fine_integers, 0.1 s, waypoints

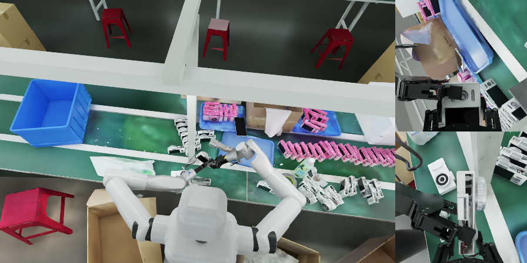R 427 -45 166, 4 58 -81, 94 -29 -16, 35. L 431 -13 166, 71 -61 -34, -1 48 -88, 59. Camera -126 20 1350, 55 4 -84, 9 -100 2
42658,-4538,16626,-21333,-14963,-5256,3463,43114,-1286,16617,-5231,20774,-12297,5913

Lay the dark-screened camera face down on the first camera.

42671,-5390,17646,-21314,-14976,-5285,7000,43154,-1327,16686,-5168,20819,-12153,1858
